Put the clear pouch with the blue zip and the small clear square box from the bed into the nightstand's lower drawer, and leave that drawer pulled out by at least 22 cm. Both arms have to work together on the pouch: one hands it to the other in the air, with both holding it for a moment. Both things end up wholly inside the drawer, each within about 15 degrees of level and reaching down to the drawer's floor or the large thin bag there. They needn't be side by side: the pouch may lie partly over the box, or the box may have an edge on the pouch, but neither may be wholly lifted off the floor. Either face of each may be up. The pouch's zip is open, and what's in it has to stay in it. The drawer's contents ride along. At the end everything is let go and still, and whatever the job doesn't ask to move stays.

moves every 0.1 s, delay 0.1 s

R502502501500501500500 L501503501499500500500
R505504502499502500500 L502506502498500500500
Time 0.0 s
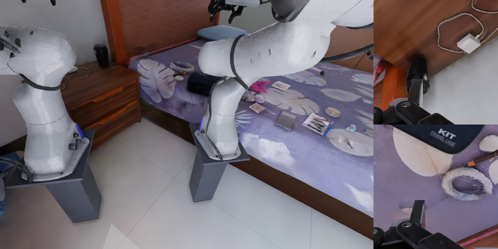C540 R540535483491588547402501480089e555492334 L364534445489587548402500478089e409492301

R510507503498504500500 L505514504494499501500
R515510505498506500500 L507520507492499501500
R520513507497508500500 L510527510488498502500
R523514508497509499500 L511532512486497502500
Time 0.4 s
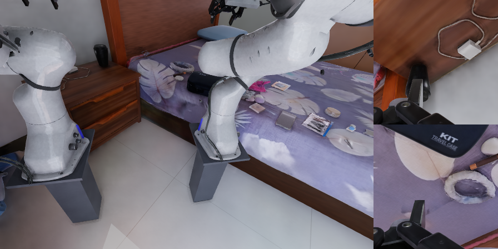C540 R542538484492589545401500483089e554490335 L365539445489589543402498479089e409489303

R525516508497510499500 L511535513485497503500
R526516509497510499500 L511535513485497504500
R527517508497510499500 L511534514485497505500
R528517508497510499500 L511532515486497506500
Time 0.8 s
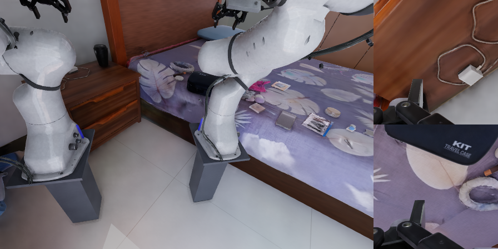C540 R548543485496591542400499492089e550487338 L370551447486594530403492478089e409481312

R528517506497510499500 L511531515487497507500
R528517505497510499500 L511531516487497508500
R528517504497510499500 L511531516488498508500
R528517504497510499500 L511532516489498509500
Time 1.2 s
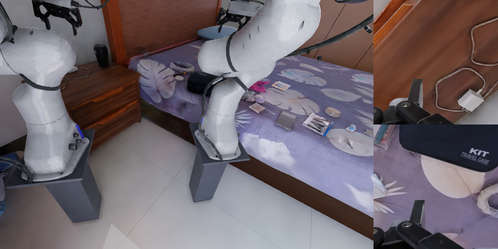C540 R555548486500592539400499501089e547483342 L374561449479596516404482478089e409475323

R528517503497510499500 L511532516490499510500
R528517502497510499500 L512533516490499510500
R528517502497510499500 L512533516491500511500
R528518501497510499500 L513533516492500511500
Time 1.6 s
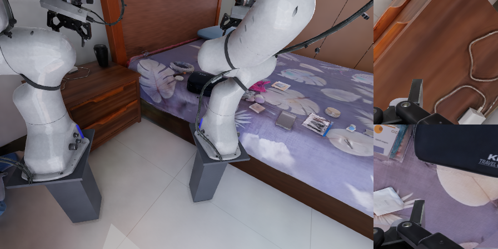C540 R562553487503594535401499510089e545480346 L378572450469595505406470481089e409469335

R528518500497509500500 L514534516493501511500
R528518499497509500500 L515534516494502511500
R527518498497509500500 L515534515494502512500
R527517497497510499500 L516535515495503512500
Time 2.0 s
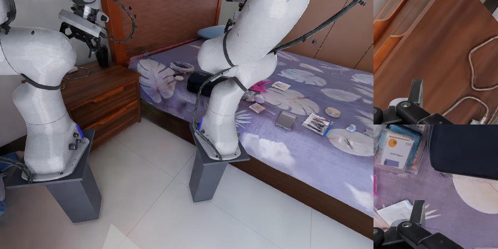C540 R569558486504595531402498519089e543476351 L381582452457590499411457486089e409466347

R527517497497510499500 L516535515496503512500
R527517496497510500500 L517536514496504512500
R527518495497509500500 L517537514497504512500
R526518495497509500500 L517537512497504512500
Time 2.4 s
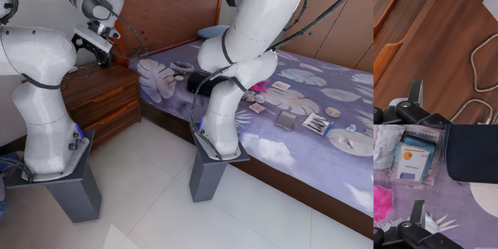C540 R575564485506596527404498528089e542474355 L386592454445583498417445493089e407465362

R526518494497509500500 L517537511497504512500
R526518494497509500500 L517537510498505512500
R526518493497509500500 L517537510499506512486
R525518492497509500500 L518538509499506512486
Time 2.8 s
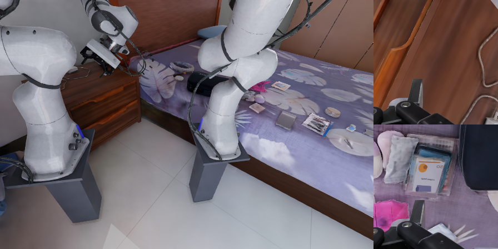C540 R582569483507597523407498536089e541471360 L389603455434575501425434500086e402466378

R525518491497509500500 L518538508500507512471
R525518491497509500500 L519538508501507512481
R524518490497509500500 L519539508501508512468
R524518490497509500500 L518539507502509512478
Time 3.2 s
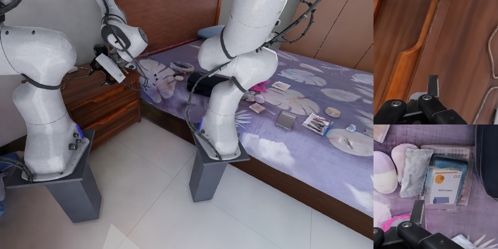C540 R588575480507598518410498543089e541469364 L394613455426567507434426507053e398472396

R523518489497509500500 L516540507503510512488
R523518488497509500500 L515541506503510512500
R523518487497509500500 L514540505504511512500
R523518487497509500500 L513540505504512512500
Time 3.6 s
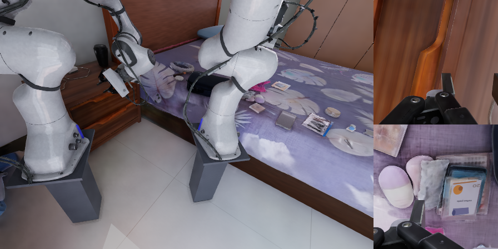C540 R593580476506599514414498551089e542468369 L398625455421558517443419513042e399482411

R522518486497509500500 L512540505505513511500
R521518486497509500500 L511540504505513510500
R521518485497509500500 L510539503506514510500
R520518485497509500500 L509539503506514509500
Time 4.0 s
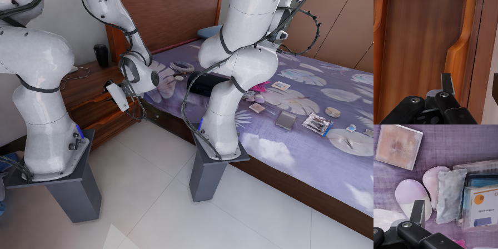C540 R598586472506599510419499558089e543466374 L401636454419550530453414518042e405494423

R520519484498509501500 L509539502506515509500
R519519483498509501500 L508539501506515508500
R518519483498509501500 L507539500506516507500
R517518482497509501500 L506538500506516506500
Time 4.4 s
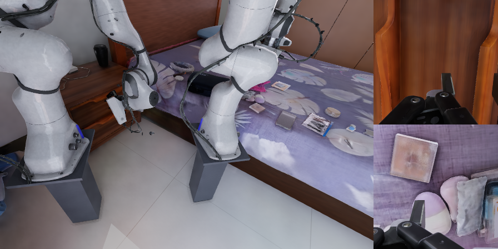C540 R603591467504600507424498565089e545465378 L402648453422544544462410522042e413506430

R517518482497509501500 L504538499506517506500
R517518482497509501500 L503538499506517505500
R516519482498509501500 L501538498505518505500
R516519481498509501500 L500537497505518504500
